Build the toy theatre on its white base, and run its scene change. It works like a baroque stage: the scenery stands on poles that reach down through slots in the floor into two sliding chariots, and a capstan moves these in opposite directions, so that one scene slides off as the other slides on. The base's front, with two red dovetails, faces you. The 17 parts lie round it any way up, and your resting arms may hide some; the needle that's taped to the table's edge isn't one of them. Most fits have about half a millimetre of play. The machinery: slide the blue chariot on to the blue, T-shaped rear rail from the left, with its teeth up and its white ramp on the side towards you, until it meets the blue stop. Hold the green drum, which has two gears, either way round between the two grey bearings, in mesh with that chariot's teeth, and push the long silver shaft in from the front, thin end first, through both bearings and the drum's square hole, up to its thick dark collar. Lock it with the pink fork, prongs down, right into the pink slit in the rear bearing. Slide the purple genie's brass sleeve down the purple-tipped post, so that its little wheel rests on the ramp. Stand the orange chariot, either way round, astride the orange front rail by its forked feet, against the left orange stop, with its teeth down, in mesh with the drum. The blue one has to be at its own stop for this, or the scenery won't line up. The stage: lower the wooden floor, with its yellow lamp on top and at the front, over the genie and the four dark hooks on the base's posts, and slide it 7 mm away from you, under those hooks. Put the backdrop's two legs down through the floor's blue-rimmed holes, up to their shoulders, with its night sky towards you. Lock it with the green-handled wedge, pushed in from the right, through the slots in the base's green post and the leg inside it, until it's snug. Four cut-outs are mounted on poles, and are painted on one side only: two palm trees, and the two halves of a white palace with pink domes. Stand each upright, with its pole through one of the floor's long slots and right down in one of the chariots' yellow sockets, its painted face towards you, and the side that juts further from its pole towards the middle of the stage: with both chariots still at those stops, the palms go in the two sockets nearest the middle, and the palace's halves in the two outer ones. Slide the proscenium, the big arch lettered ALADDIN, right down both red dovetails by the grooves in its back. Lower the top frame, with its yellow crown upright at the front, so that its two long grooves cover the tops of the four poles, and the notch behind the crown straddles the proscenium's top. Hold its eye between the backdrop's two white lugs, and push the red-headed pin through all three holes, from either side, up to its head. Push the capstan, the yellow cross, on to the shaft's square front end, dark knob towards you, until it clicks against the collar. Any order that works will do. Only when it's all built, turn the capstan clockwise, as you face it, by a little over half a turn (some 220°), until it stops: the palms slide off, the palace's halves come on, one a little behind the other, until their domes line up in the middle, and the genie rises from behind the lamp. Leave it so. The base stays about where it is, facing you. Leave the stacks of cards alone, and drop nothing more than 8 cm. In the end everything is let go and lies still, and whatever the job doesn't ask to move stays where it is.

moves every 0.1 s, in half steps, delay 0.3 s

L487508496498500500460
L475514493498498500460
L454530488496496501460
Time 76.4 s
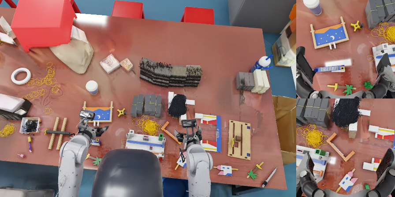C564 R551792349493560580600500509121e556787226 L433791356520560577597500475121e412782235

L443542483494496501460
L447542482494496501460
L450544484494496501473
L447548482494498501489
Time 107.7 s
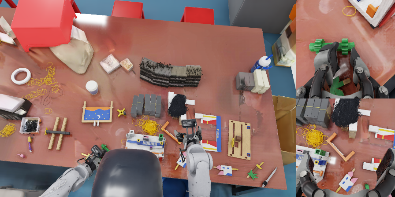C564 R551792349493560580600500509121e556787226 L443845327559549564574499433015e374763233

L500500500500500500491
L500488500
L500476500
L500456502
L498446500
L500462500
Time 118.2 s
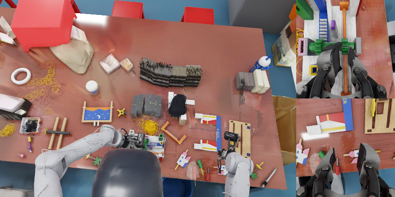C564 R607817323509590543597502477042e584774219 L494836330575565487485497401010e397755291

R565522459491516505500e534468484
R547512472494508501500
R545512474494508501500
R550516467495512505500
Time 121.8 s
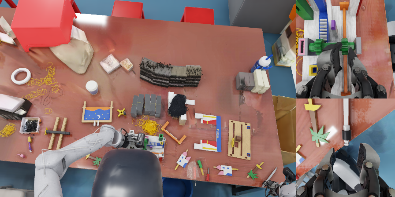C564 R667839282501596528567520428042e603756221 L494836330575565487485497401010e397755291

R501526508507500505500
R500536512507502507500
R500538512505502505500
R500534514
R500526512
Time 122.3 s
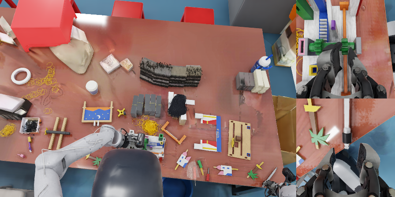C564 R667841283499595531567524430042e603757224 L494836330575565487485497401010e397755291

R497518510
R497512506
R496508502
R496506501500500502460
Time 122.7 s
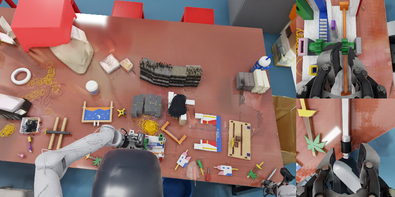C564 R668848285497594533566526430042e604757232 L494836330575565487485497401010e397755291

R496506499500500502460
R498502500500500500470
R498502500500500500480
R498502500500500500480
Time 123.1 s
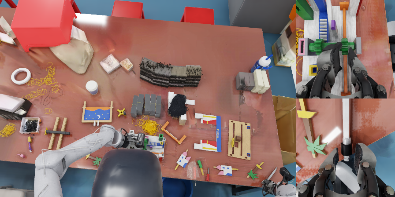C564 R667849285497594533566527430030e604757234 L494836330575565487485497401010e397755291

R498502502500502500480
R498490502
R498478500
R500460500
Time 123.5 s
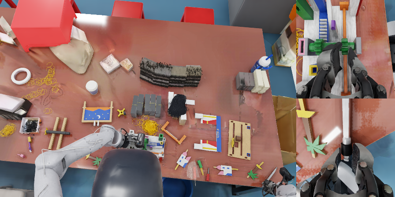C564 R667849285497594533566527430020e604757234 L494836330575565487485497401010e397755291

R502446498
R504462499
R504486498
hold
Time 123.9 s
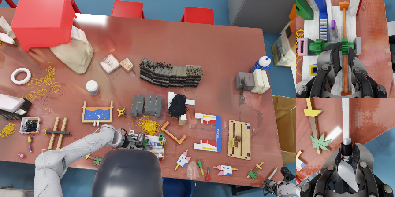C564 R667844285497594533565527429020e604757229 L494836330575565487485497401010e397755291

hold
hold
R486492500502498498490
R472486500501496496490
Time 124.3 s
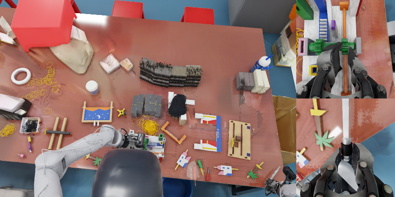C564 R667841285497594533565527429020e604757226 L494836330575565487485497401010e397755291

R449482496501492494490
R435478494503490492490
R435480494503490492490
R434484492503490492490
R431484495503490492490
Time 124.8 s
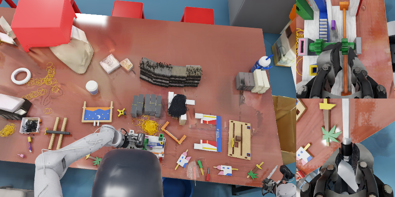C564 R661837286500594535568525432020e601758217 L494836330575565487485497401010e397755291

R427484495505490491490
R453490496503494494490
R451492494503494496490
R441486497503490494490
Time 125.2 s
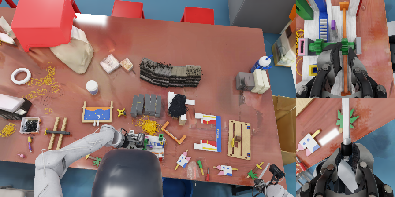C564 R649833286503593537574523436020e595760205 L494836330575565487485497401010e397755291

R425486497505488493490
R453492498503494496490
R451494496504494498490
R439488498504490498490
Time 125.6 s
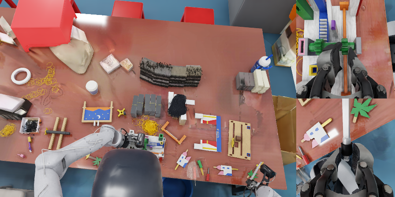C564 R636830285505592540579521443020e588761196 L494836330575565487485497401010e397755291

R425488495506488497490
R453494496504494498490
R449496496502494500490
R439492498504490498490
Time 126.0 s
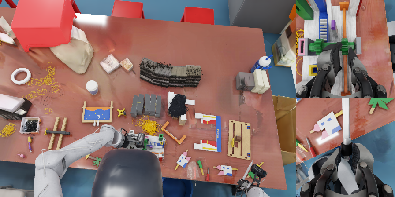C564 R625827285505590543583520448020e582761191 L494836330575565487485497401010e397755291

R423492498506486499490
R449496496504492499490
R449496498502492502490e472504485
R437494500504490501490e466502484
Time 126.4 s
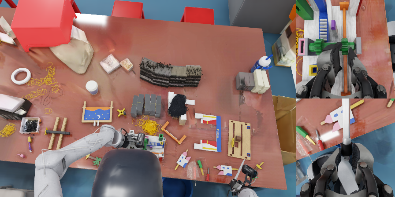C564 R614826285503589546587520454020e577761186 L494836330575565487485497401010e397755291

R421494500506488503490
R449496496504494501490
R449498496502494502490
R437498498502490504490
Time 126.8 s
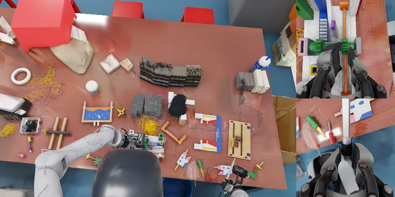C564 R604824285500588548589522460020e572761183 L494836330575565487485497401010e397755291

R421496500505488505490
R451498498502492504490
R449500498503492506490
R435500498503490506490
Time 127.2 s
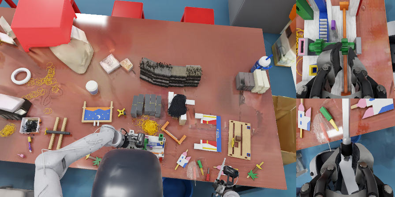C564 R591823285495586550591524467020e567759179 L494836330575565487485497401010e397755291

R419498498503490508490
R449498498502494504490
R451500498503494506490
R437502500503492508490
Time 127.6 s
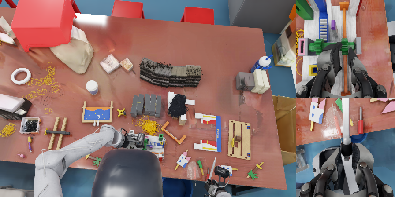C564 R581823285490585551592527472020e565758177 L494836330575565487485497401010e397755291

R421502500503490510490
R447500499501492506490
R447502499501494508490e480504499
R437502500501492508490e478506499
